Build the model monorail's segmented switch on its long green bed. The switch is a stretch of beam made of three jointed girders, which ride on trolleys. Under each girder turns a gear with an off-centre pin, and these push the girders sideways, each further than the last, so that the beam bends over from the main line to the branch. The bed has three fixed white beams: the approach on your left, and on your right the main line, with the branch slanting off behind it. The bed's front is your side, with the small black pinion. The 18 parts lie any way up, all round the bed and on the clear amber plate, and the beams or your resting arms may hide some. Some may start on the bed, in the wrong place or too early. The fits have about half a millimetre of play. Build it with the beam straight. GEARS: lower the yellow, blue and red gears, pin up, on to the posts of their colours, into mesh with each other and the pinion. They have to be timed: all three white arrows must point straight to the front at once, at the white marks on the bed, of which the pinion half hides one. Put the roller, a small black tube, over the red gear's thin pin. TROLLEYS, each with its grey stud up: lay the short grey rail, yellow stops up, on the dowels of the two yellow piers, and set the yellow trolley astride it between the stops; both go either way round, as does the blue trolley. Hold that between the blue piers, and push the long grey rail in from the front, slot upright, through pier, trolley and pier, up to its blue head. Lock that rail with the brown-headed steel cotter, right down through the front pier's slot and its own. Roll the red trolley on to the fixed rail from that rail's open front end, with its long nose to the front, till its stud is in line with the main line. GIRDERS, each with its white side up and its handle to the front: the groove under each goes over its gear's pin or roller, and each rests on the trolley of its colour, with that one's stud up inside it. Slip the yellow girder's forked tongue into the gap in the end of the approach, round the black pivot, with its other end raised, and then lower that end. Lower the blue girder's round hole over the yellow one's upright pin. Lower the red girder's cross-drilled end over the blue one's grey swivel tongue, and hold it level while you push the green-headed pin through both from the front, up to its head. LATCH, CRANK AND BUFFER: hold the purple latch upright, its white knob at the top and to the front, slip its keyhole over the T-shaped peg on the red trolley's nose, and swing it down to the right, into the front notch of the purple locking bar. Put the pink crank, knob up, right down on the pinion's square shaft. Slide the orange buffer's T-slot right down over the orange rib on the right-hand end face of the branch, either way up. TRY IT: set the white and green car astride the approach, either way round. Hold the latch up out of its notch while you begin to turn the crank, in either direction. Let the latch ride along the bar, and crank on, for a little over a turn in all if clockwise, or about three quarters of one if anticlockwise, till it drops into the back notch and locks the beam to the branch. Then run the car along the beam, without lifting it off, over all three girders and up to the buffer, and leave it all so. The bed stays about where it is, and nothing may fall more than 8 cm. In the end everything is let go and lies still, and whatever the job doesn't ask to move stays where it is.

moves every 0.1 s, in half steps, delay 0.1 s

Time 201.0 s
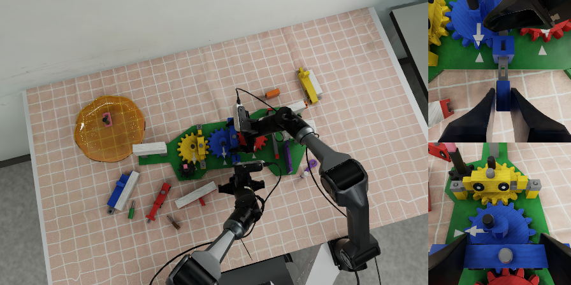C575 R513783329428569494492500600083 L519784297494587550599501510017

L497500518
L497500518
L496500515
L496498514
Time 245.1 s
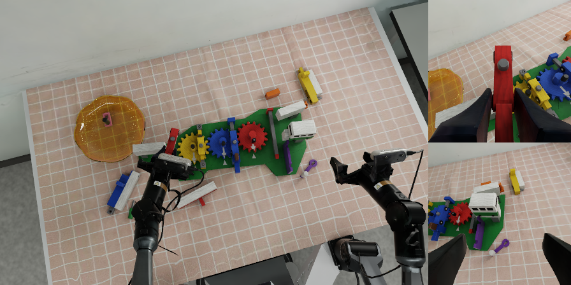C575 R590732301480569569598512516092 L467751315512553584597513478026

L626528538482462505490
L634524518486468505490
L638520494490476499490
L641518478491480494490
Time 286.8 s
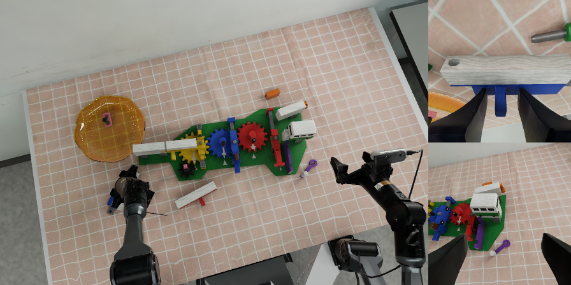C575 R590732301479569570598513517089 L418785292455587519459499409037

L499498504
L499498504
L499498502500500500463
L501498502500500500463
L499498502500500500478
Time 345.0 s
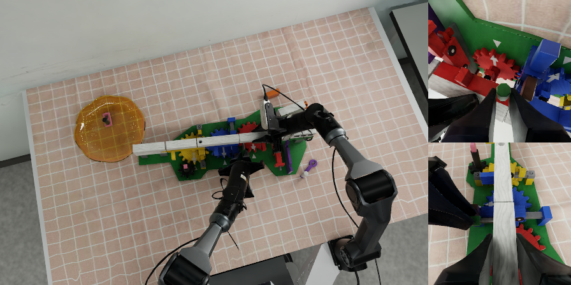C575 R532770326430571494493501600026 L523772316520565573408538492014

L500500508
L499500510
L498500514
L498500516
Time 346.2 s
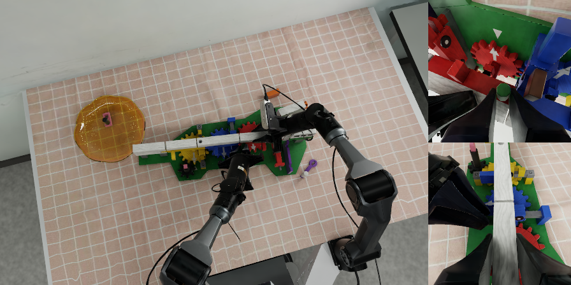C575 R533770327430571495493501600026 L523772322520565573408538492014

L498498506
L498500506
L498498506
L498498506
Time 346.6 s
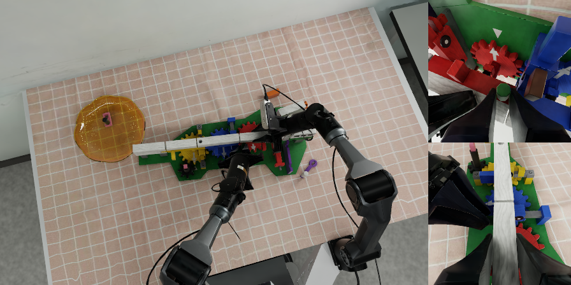C575 R533770327430571495493501600026 L523772322520565573408538492014

L498500506
L498498506
L498500506
L500500500
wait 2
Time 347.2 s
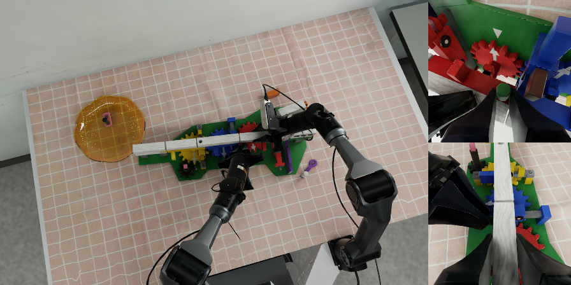C575 R533770327430571495493501600026 L523772322520565573408538492014

hold
hold
R498500499500500500518 L500500500500500500514
R498500499500500500518 L500500500500500500506
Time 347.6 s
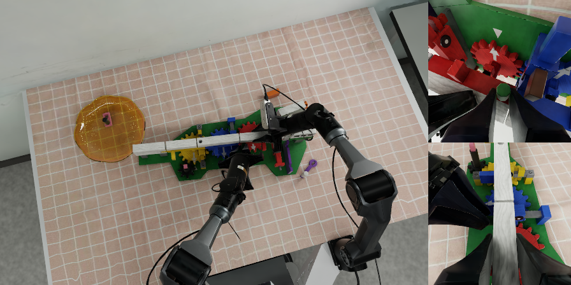C575 R533770327430571495493501600027 L523772322520565573408538491015

R500500500500500500514
hold
hold
hold
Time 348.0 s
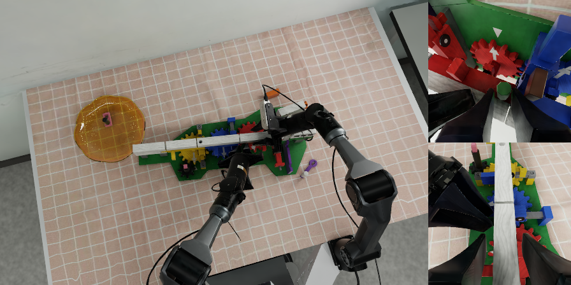C575 R532770326430571494492501600042 L523772322520565573408538491020

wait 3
R521482506 L498484479
R541464509 L493468457
R556430509510504492500 L463442459500488494500
R562404508521504485500 L440424469499474489500
R568404487530508467500 L404412487498456479540
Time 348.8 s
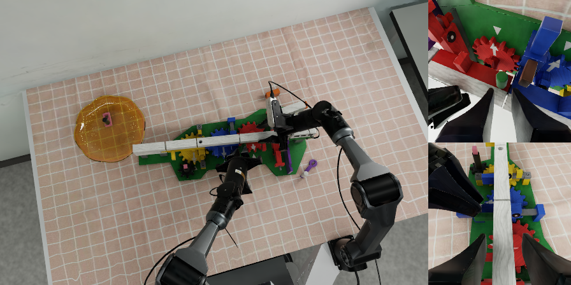C575 R539761327431573499494496600042 L519764317519564574410541488020

R575416468533510453500 L378410498495442472540
R595450449532518442500 L363410494494434467540
R612478437532524436500 L363412484492432462535
R611524443520524441500 L372412469493432457522
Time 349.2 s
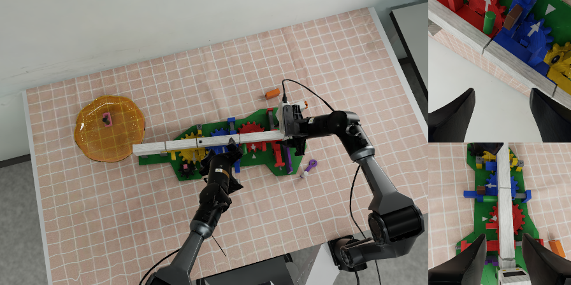C575 R552748319455588517496479598042 L499749317504563577426554459081

R600554452510520447500 L379410459492434452508
R580588457493514457500 L385428450493436448500
R564606455483510464500 L392448446494436447500
R551604456479506471500 L401472444496438445500
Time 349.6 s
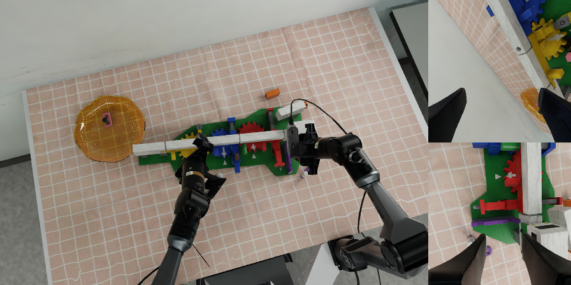C575 R566759309481596518497481598042 L478735311493565575463568437089

R545598456478504473500 L407490439494438445500
R540584461482502476500 L411498437496438445500
R537572464483500479500 L418498434498438446500
R530556473488500482500 L425498432501440444500
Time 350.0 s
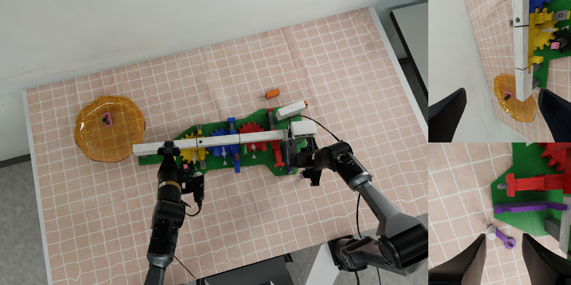C575 R572770302492599508497492600042 L464733303487569572502572431089

R527546478490500485500 L431500432501440444500
R518530488494500490500 L438500429503440443500
R511520497497500495500 L445502429505440443500
R506512502 L453502427507440444500
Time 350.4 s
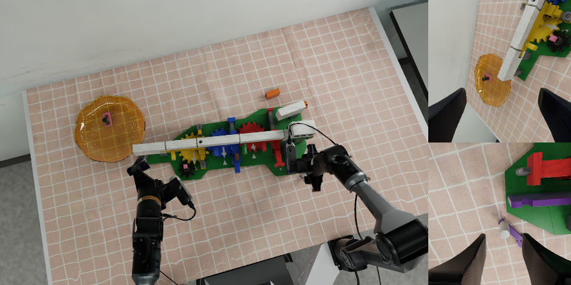C575 R575775298498600502497498600042 L452732292483571568545567441089

R505510503 L457502428507440444500
R506512502 L465504428509440442500
R506512502 L469504430509442442500
R504510501 L477506432511442443500
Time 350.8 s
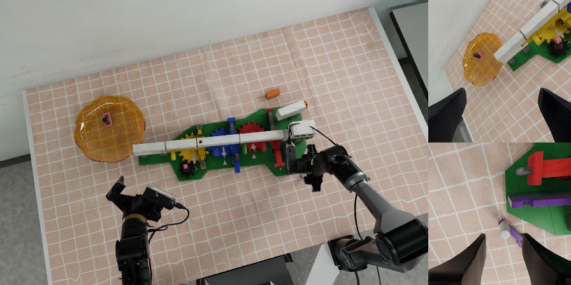C575 R575776298498600502497498600042 L444732280482573566579551466089

R504506501 L481504433513442443500
L488506437515444444500
L491506442517448446500
L497506449516454450500
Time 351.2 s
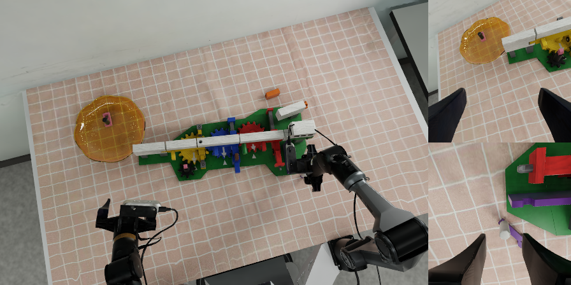C575 R576777298499600502496498600042 L439733268481573566597522503089

L501506457514458456500
L504504464512466462500
L504504470511470468500
L506504477509478473500
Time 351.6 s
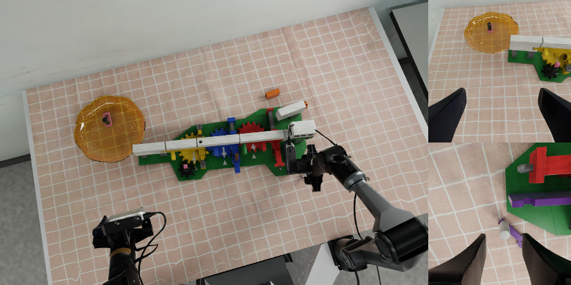C575 R576777298499600502496498600042 L439733263481571567597503524089

L507504481508482477500
L509506488506490485500
L508504494503494490500
L507504496
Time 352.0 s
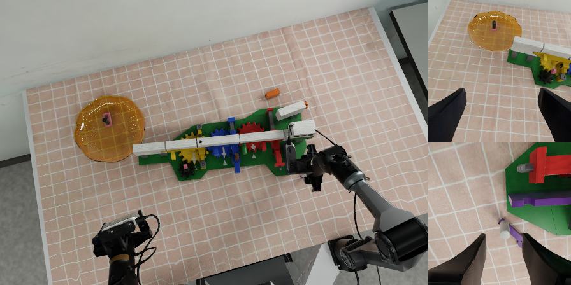C575 R576777298499600502496498600042 L439733260481570568594493533089

L507502498
L507502498
L507502498
L507504498
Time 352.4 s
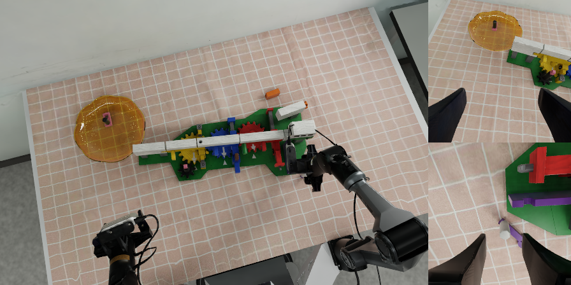C575 R576777298499600502496498600042 L439733260481570569593491534089

L504504499
L504502499
hold
hold
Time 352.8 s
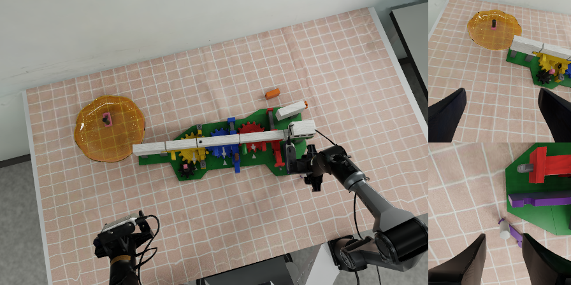C575 R576777298499600502496498600042 L440733260482571568594491534089

hold
hold
R498516501501500498500
R498534501503502497500
R498542501
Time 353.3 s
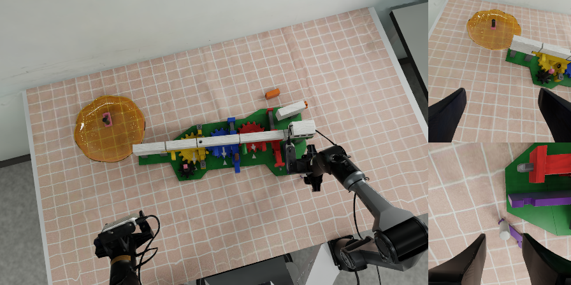C575 R576778298499600502497498600042 L440733260482571568594491534089

R498542501
R497534503
R497526503
R498518501
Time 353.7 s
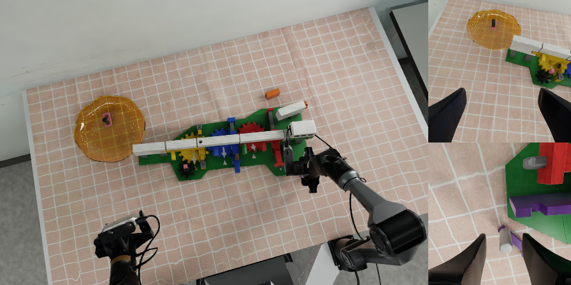C575 R576785298500600503498497600042 L440733260482571568594491534089

R499512502
R500506500
hold
hold
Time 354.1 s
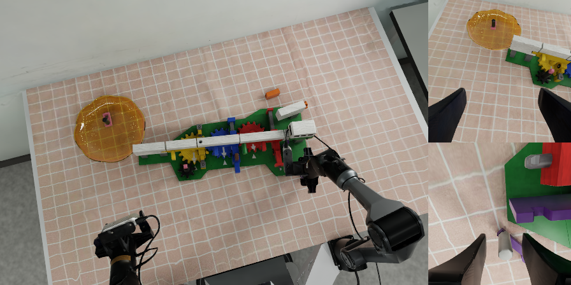C575 R576787298500600503498497600042 L440733260482571568594491534089

hold
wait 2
R498500499500498500460
R498500499500498500460
R500500500500498500473
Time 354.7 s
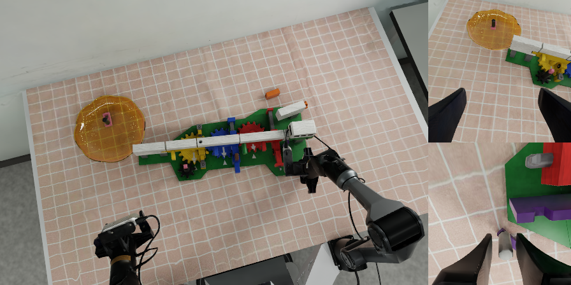C575 R576787298500600503498497600021 L440733260482571568594491534089

R500500500500500500486
R500500500499500502486
R500500500500500500486
hold
hold
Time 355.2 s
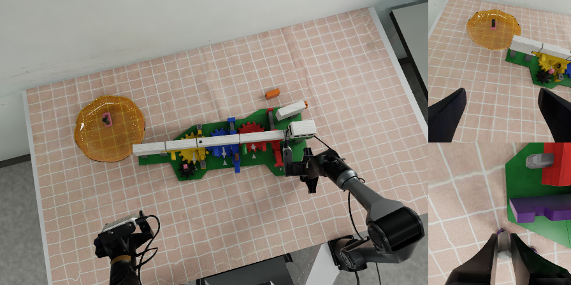C575 R576787298500600503497497600015 L440733260482571568594491534089

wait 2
R500474500
R500448500
R491410502502504501490
R483380502502508501490
R445388506507528514490
R411406509509546527490
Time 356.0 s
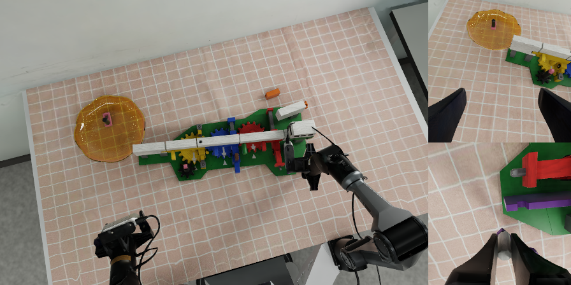C575 R574775299500600504500496600015 L440733260482571568594491534089

R386424507508558539490
R372428507506564547490
R369422502500564552490
R367416501499564556490
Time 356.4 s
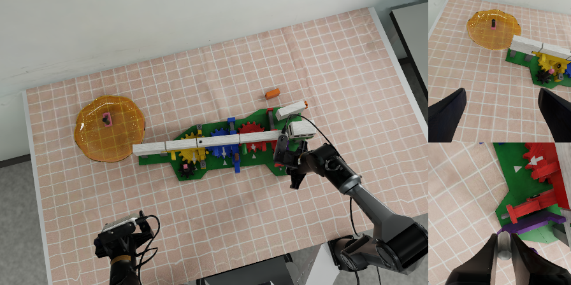C575 R553763299482598510535496594015 L440733260482571568594491534089

R369410494493562558490
R373406488488560559490
R377400479482556559490
R381394474478554558490
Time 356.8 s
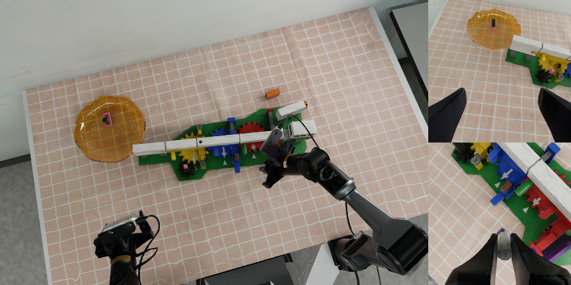C575 R532752297460590514563516576015 L440733260482571568594491534089

R389388468472550559490
R394384463467548560490
R400382456463546558490
R405378452459544559490
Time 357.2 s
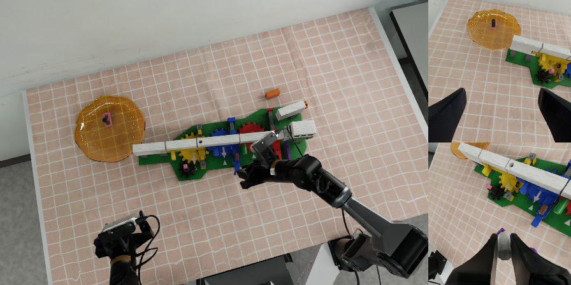C575 R516740291442580514572543555015 L440733260482571568594491534089

R415376448453540558490
R420374443449536557490
R429372439446530554490
R434372437444528553490
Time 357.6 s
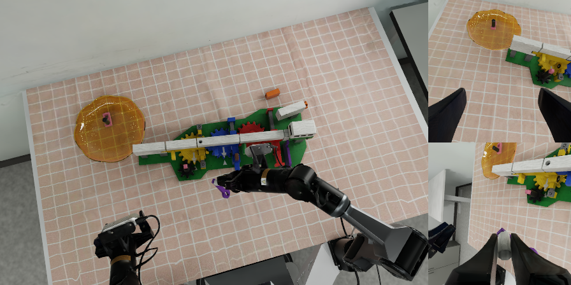C575 R501724283425565510565572522015 L440733260482571568594491534089

R435416443453518545490
R432462453460510541490
R444516477476506527490
R457562499490504516490
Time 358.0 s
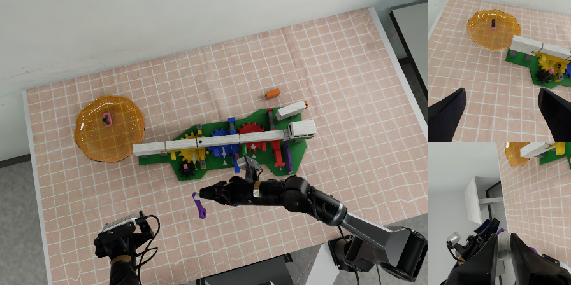C575 R490713273412548503548588496015 L440733260482571568594491534089

R472576513498506506490 L524502511505508497460
R483568518504506501490 L546502521512514493460
R490548516504506501490 L577504529520522487460
R494534513504506501490 L594502534526526482474
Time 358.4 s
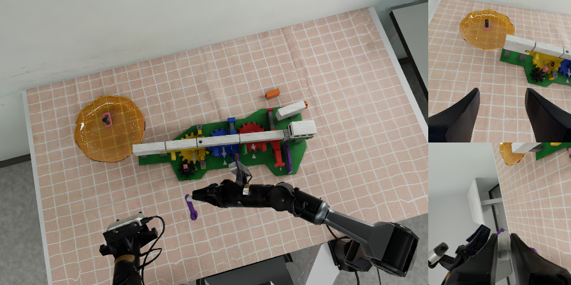C575 R485728275411546504546588491015 L446734262489568572596487526042

R496514507 L608500529527528478487
R497500505 L612500522528530474500
R498492501 L605500512524526473500
R498492501 L596500505521522475500
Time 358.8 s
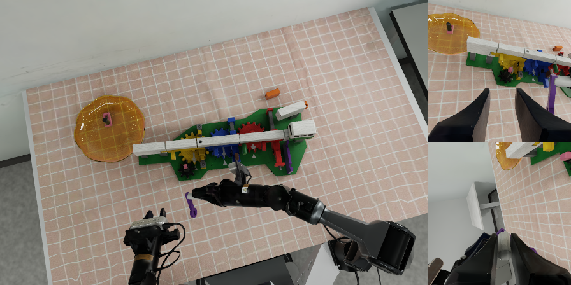C575 R485731276412546507546588491015 L463735265509559580596473509030

R498492499 L579500499518518478500
R498492499 L566502495514514479500
R500494500 L550502493511510482500
R500494500 L539502494508506486500
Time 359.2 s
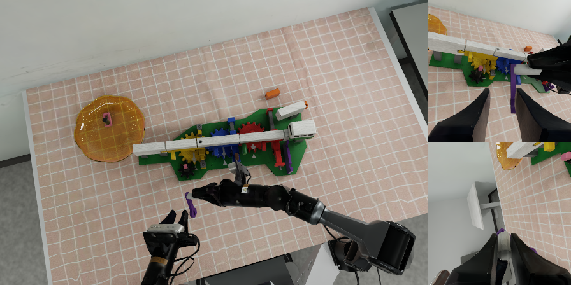C575 R485731276411546507545589491015 L478736264527549583591460494029

R500494500 L519502497505502491500
R500496500 L506500500503500495500
R500496500
R500496500
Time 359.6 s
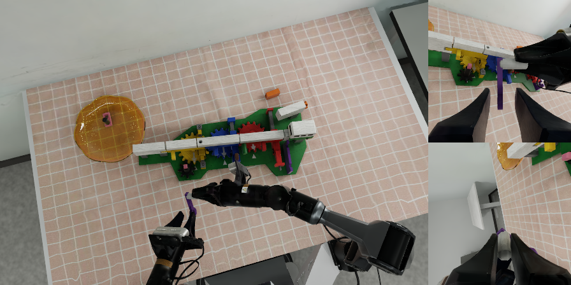C575 R485731276411546507545589491015 L481736264530546583590457491029

L495502503
L493502502
L495502503
L496500501
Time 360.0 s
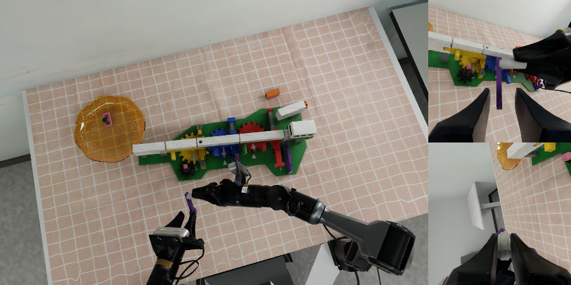C575 R485731276411546507545589491015 L481736264531546583590457491029

hold
hold
hold
hold
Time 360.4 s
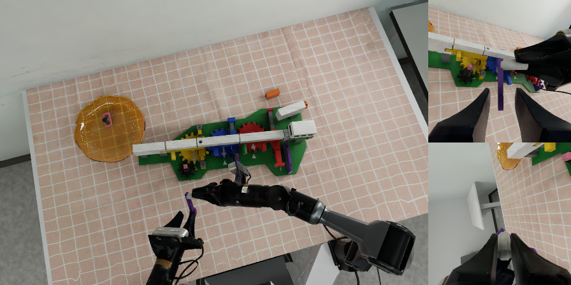C575 R485731276411546507545589491015 L481736264530546584590457491029

L502506507
L505510514
L508516525499500498500
L514522533
L516526533
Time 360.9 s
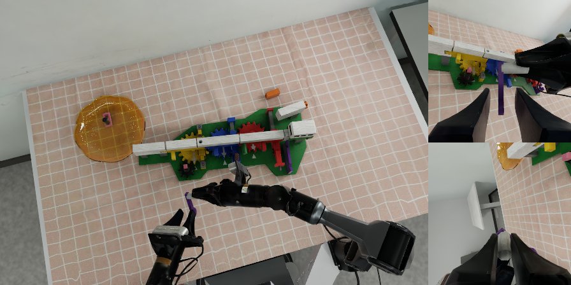C575 R485731276411546507545589491015 L481736266530544585590456491029

L515522529
L511518522
L510514517
L509512511
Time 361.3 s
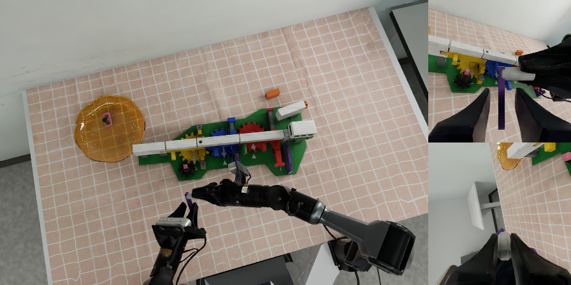C575 R485731276411546507545589491015 L482739271530544585589456491029

L509510506
L507510504
L506508502
L506508502
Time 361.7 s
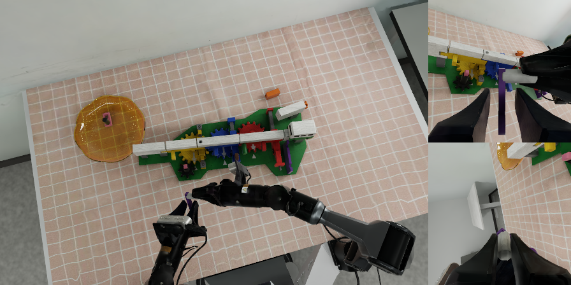C575 R485731276411546507545589491015 L483739272530544585589456492029

L506508502
L506508502
L506506500
L506504500498504499470
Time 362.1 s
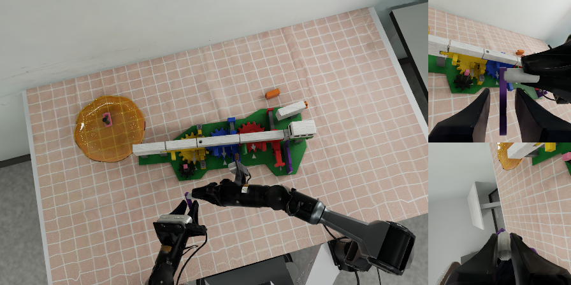C575 R485731276411546507545589491015 L483740272530545584589456492029

L504502499498504499470
L504500499498502499486
L502500499500502500493
L502498501501502498493
